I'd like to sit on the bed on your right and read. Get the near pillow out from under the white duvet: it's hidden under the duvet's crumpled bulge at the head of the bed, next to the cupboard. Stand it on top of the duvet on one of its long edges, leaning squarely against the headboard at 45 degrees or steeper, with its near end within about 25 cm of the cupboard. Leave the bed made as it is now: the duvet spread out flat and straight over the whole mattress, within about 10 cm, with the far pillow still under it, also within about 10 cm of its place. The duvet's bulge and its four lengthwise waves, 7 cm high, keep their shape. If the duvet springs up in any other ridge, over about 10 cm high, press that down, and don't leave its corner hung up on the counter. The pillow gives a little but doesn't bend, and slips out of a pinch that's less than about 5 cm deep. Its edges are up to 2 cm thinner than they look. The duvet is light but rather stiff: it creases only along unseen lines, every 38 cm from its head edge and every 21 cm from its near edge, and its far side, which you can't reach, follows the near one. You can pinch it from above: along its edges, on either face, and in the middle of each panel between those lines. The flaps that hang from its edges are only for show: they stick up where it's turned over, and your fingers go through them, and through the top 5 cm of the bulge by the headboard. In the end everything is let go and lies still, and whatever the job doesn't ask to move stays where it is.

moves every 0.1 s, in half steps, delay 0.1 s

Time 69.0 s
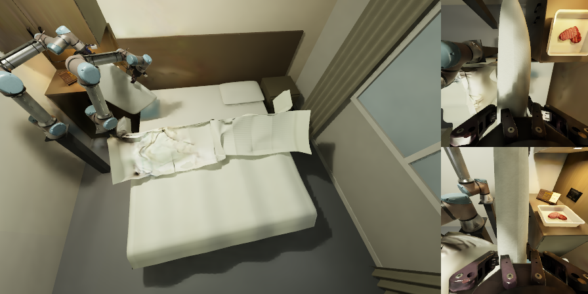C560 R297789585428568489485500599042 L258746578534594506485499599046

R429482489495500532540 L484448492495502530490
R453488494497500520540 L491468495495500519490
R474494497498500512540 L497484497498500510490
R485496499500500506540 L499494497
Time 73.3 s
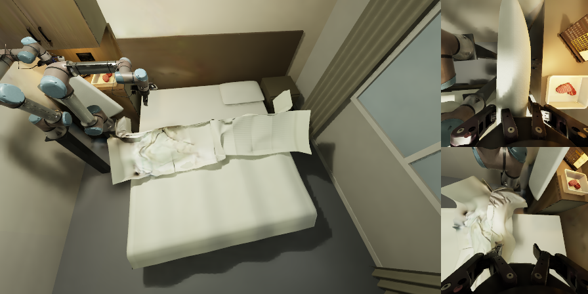C560 R362774501479596519486478597075 L176769564519598504485499599045

R542588273514504490500 L438526488
R537592275514504492500 L462516493
R535594274514502492500 L480510497
R535594274514502492500 L490506498
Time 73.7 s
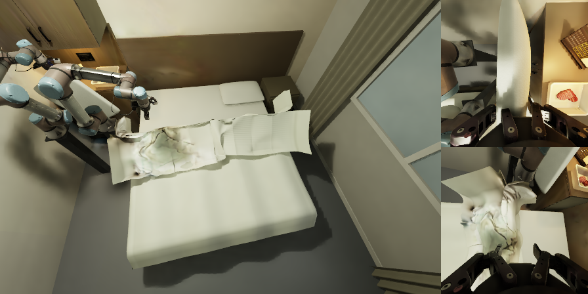C560 R367785473483596524487473595075 L169772563519598504485499599045

R537594275514502492500 L496502499
R537594275514502492500
R537594275514504492500
R538594273514504490500 L504498501
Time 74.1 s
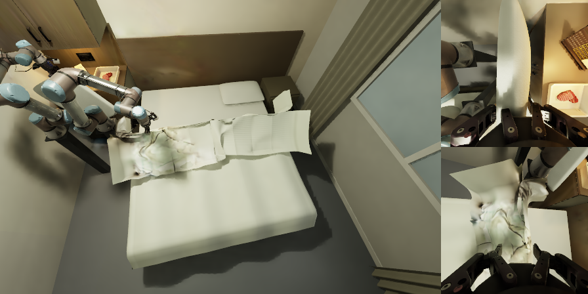C560 R372794450486595529486469594075 L168772563519598503485499599045

R536600279514504490500 L504498501
R536606285514504490500 L504498501
R533618305514504490500 L504498501
R528628323514502492500
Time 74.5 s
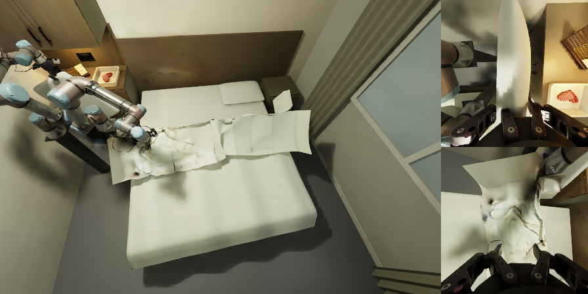C560 R377807421491593535487464592075 L168772563519598503485499599045

R524642351510502495500
R521652373508500496500
R517666402
R515678424
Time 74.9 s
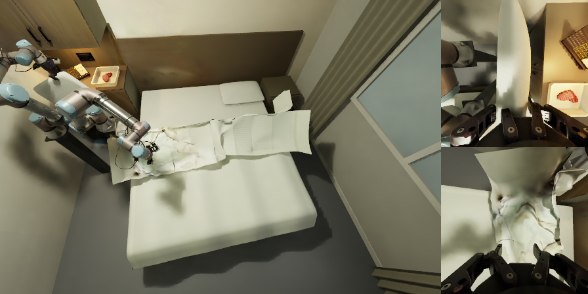C560 R380824403493592539486461591075 L168772563519598503485499599045

R511688447
R510694461
R506690472
R504684478502500501500
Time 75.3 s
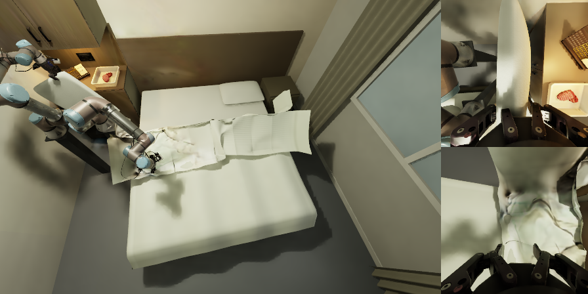C560 R382845397494592539486460591075 L168772563519598503485499599045

R501654485
R500624489
R500582494
R499550496
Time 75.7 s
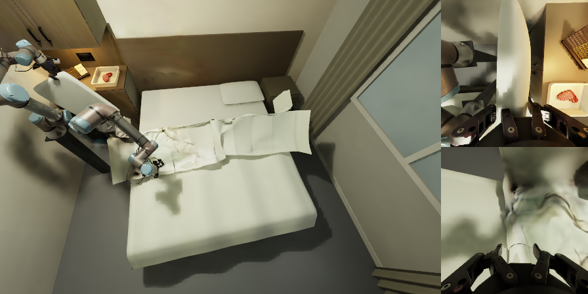C560 R382861395493592540486460591075 L168772563519598503485499599045

R499528497
R498516499
R498510499
R500508500
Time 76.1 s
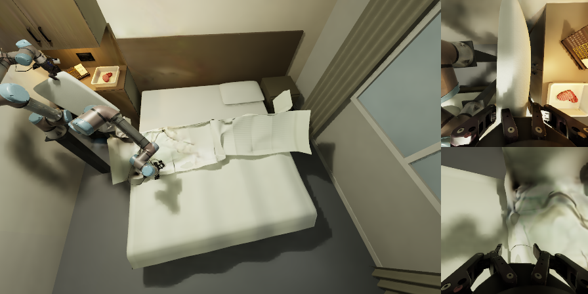C560 R382865395493592540486460590075 L168772563519598503485499599045

R500506500
R500504500
hold
hold
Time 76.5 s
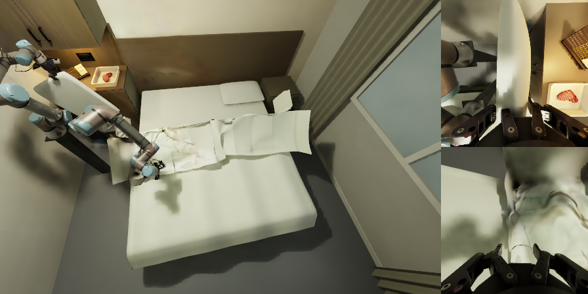C560 R382866395493591540486459590075 L168772563519598503485499599045

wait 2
R503512503502500501500
R506524506
R514554514506502500500
R520580520508502501500
R525600526508502501500
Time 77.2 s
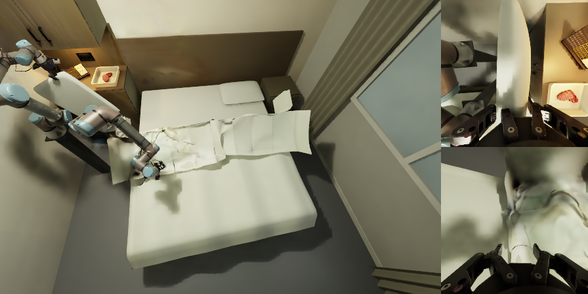C560 R383870395493591542487458590075 L168772563519598503485499599045

R528610529510502502500
R521600529506500500500
R517588530
R509576529
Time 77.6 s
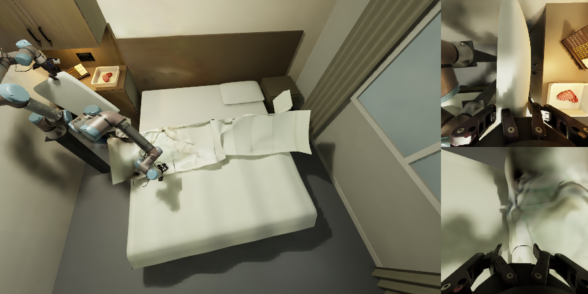C560 R386883399493589545487455588075 L168772563519598503485499599045

R504568529
R500562530
R497562531
R495556530
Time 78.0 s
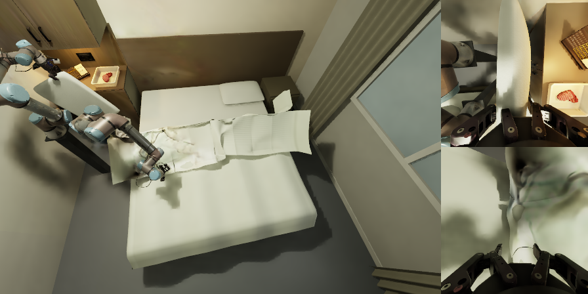C560 R386890402494589545487455588075 L168772563519598503485499599045

R496550528
R496536522
R497524514
R497514509
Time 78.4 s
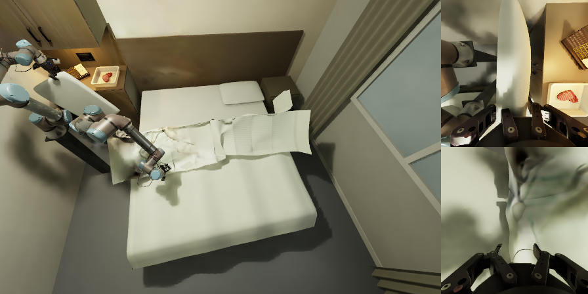C560 R386896404494589545487455588075 L168772563519598503485499599045

R498508506
R499504504501500503460
R499504504501500503460
R499502504502500501460
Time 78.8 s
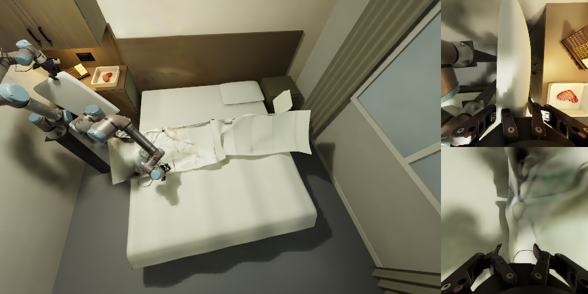C560 R386897405493589545487454588075 L168772563519598503485499599045

hold
R500500500500500500460
R501500498498500499460
R499500496498500499464
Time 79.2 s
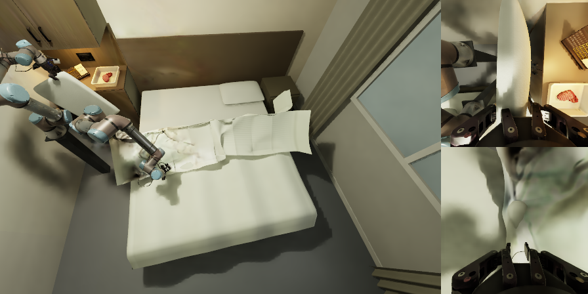C560 R386897406493589546487454588035 L168772563519598503485499599045

R499500497498500499464
R499500497498500499475
R499500497500500500488
R499500497500500500489
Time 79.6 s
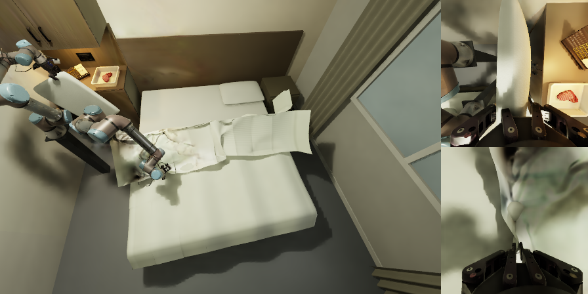C560 R386897406493589545487454588010 L168772563519598503485499599045

R499498497500500500489
R499498497500500500489
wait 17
R499486496498500499490
R500474494496500501490
R503434491492500499490
R505396487485500499490
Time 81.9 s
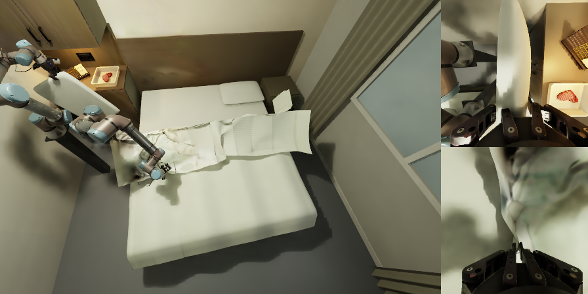C560 R386895405493589545487455588010 L168772563519598503485499599045

R507354486482502498490
R511320487478502496490
R511298498476502496490
R511286506476500496490
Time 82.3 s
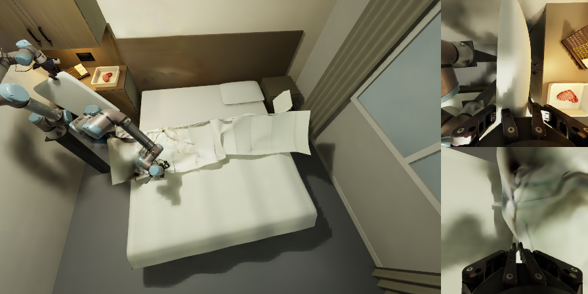C560 R387881404494592539487461591010 L168772563519598503485499599045

R506282525478500496490
R503282539481500495490
R497284556482500496490
R494288570484500496490
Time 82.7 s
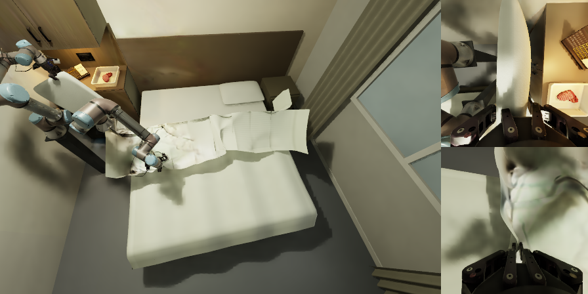C560 R387856405495595530486470594010 L168772563519598503485499599045

R491294584486500497490
R487300595486500497490
R483308611488500498490
R479316622488500498490
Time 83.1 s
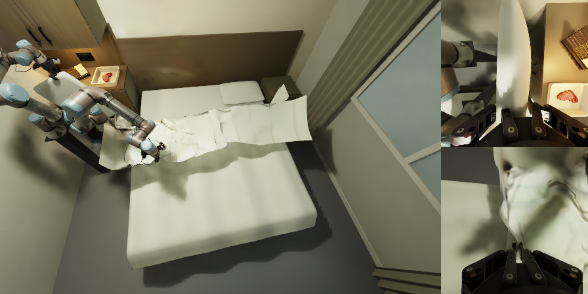C560 R387829416496597523486476596010 L168772563519598503485499599045

R476326636491500497490
R472336647492500497490
R470348659494500498490
R467360667494500498490
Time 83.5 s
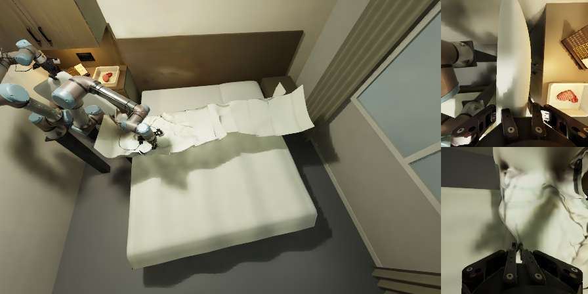C560 R384811430496598520486480597010 L168772563519598503485499599045

R464374676
R463386684494502498490
R460402692
R460414698
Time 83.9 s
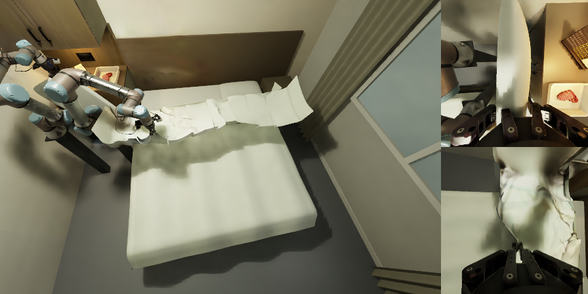C560 R381795451497598518486482597010 L168772563519598503485499599045

R458430704
R456444708
R456458709
R455470711
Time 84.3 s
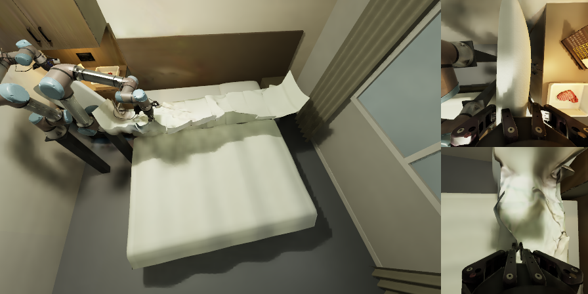C560 R376786479497599517486483598010 L168772563519598503485499599045

R454480713
R454488713
R454498713
R454504713
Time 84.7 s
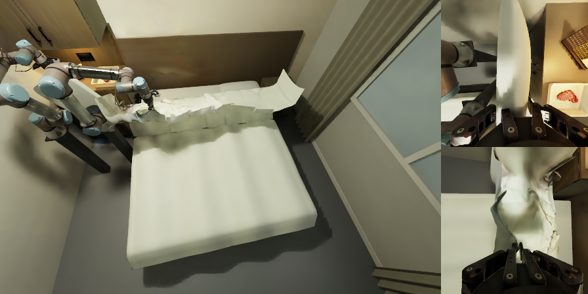C560 R372784501497599516486483598010 L168772563519598503485499599045

R454512713
R454518713
R455524711
R455530711
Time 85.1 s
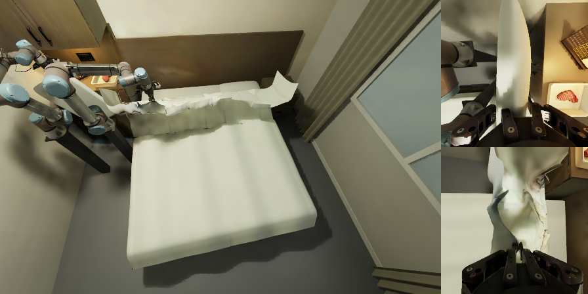C560 R366785531497599516486483598010 L168772563519598503485499599045

R455534711
R455540711
R455544711499500497490
R454546713498500495490
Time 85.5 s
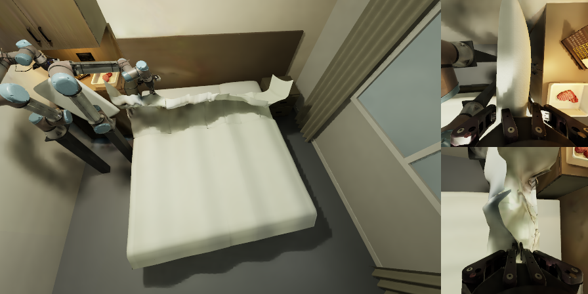C560 R361790556498599516486483598010 L168772563519598503485499599045

R456548714496500492490
R457548716495500490490
R457550716495502490490
R457554718494502487490
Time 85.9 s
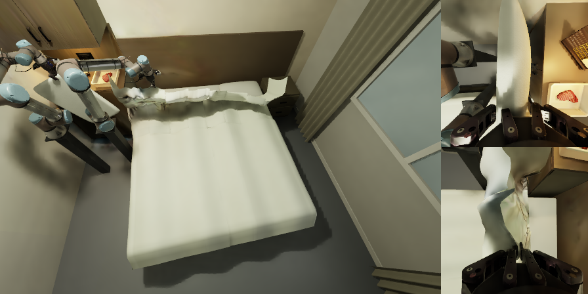C560 R357795578500599515486486598010 L168772563519598503485499599045

R456556716494502487490
R456560716494502487490
R456562714492502486490
R458566715490500486490
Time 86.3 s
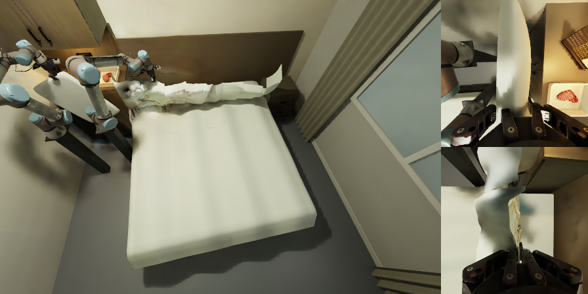C560 R351803607506599511486490598009 L168772563519598503485499599045

R459568713488500485490
R459572713488500485490
R459578711489500483490
R459582706489500483490
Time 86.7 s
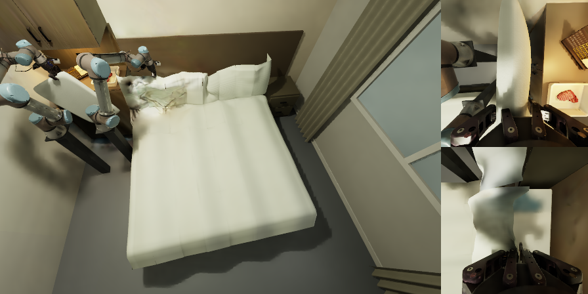C560 R346812633511599506485495599009 L168772563519598503485499599045

R460588705487500483490
R461594701483500481490
R462602697482500481490
R463606695482500481490
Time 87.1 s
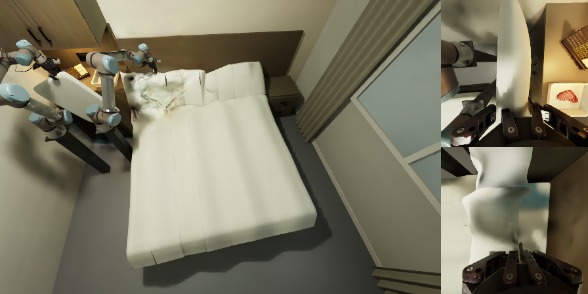C560 R342821655518598501485501599009 L168772563519598503485499599045

R467604679482500481490
R470600664483500481490
R476582630487500484490
R481564599490500488490
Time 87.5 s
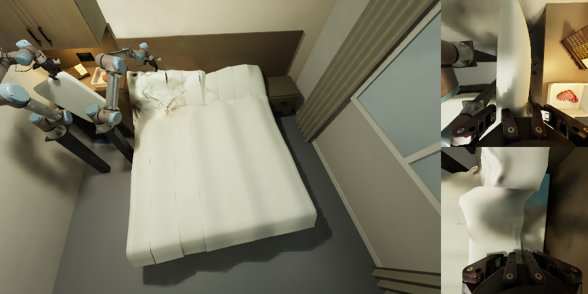C560 R337834679526596493486511598009 L168772563519598503485499599045

R489542564494500494490
R493526536
R498514518
R499508508
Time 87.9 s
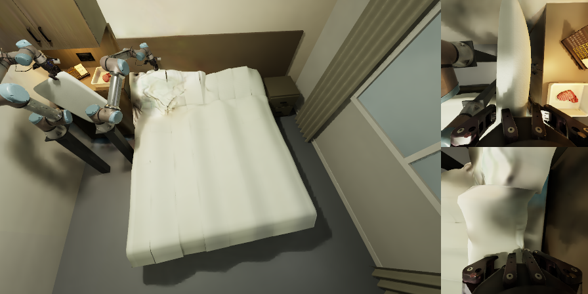C560 R336839687529595491486514598009 L168772563519598503485499599045

R501504503
hold
hold
hold
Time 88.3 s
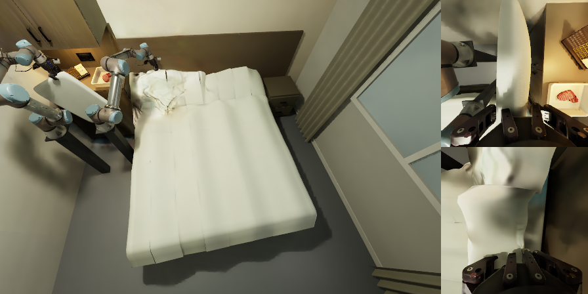C560 R336840687529595491486514598009 L168772563519598503485499599045

hold
R501504509498500499540
R499506519498500499540
R497510531498500499540
R496512541500500500540
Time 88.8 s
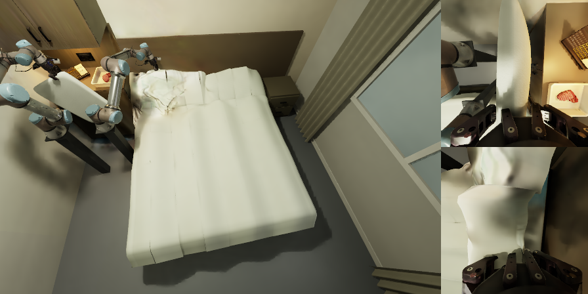C560 R336840689529595490486514598019 L168772563519598503485499599045

R494512547500500500540
R492510550500500500540
R494500540501500503540
R494486534505500504538
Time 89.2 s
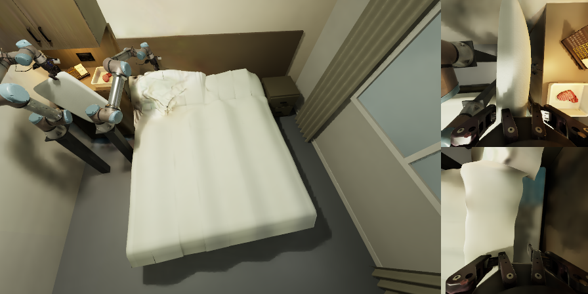C560 R335841694529595490486514598057 L168772563519598503485499599045

R496456518509500510529 L512496502
R498428506512500515516 L524490504
R500402489514500520500 L554480509
R499376478518500521500 L580468514
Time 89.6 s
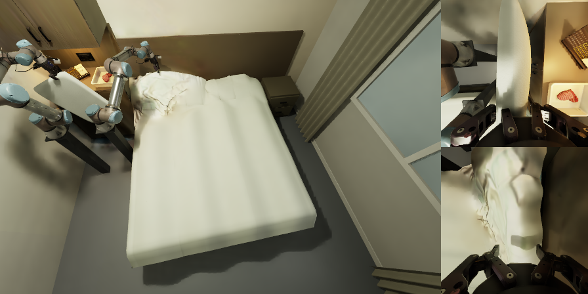C560 R334838696526596493485511598087 L169772563519598503485500599045

R496376458517500523500 L608458518
R493380444515500523500 L628450521
R488392423510502531500 L642444524
R484402405503502539500 L649440524
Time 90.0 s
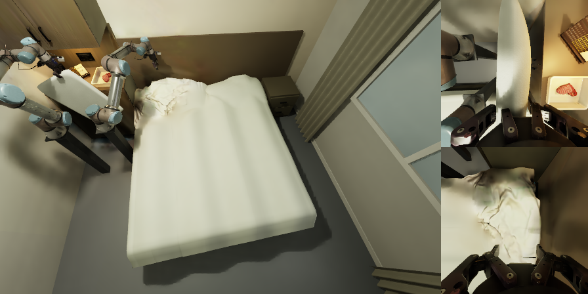C560 R334823691515599499485503599087 L183767565519598503485500599045

R476408374498502546500 L653440524
R470408349494500551500 L655440524
R465406328493500555500 L655440524
R461404315494500557500 L657440525
